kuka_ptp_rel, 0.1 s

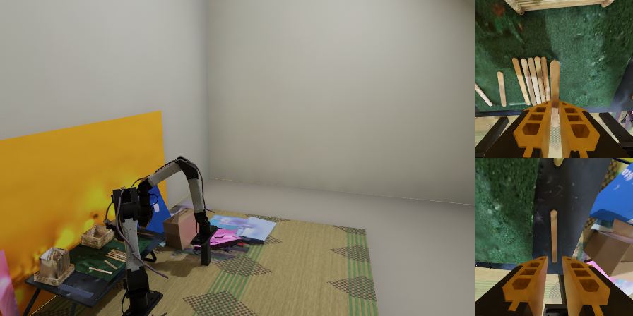R joints 25 99 70 -56 6 14, 298 -187 69, 11 -6 -99, 19 -98 8, 20. L joints -48 121 101 -64 -3 -45, 296 -7 75, 11 -5 -99, -4 -100 4, 8. Camera -665 1167 855, 30 -92 -25, -95 -31 0

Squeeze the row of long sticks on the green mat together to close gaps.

R: PTP_REL {A1 -0.09, A2 0.81, A3 -0.64, A4 1.07, A5 0.04, A6 0.02}
R: GRIP(19.6)
L: PTP_REL {A1 0.17, A2 0.20, A3 -0.95, A4 0.98, A5 0.15, A6 0.23}
L: GRIP(4.7)
